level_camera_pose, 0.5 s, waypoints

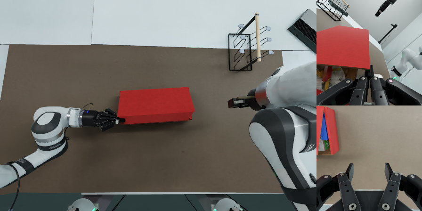R 332 609 93, 1 100 0, 100 -1 7, 61. L -145 726 40, 99 10 -5, 4 -66 -75, 4. Camera 882, 2 99 15, 100 -2 0
R583652273501600500600499507061 L464681260599510495504434425004

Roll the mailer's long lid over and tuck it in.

R577653273500600500600500507021 L464686260599516502506473404000
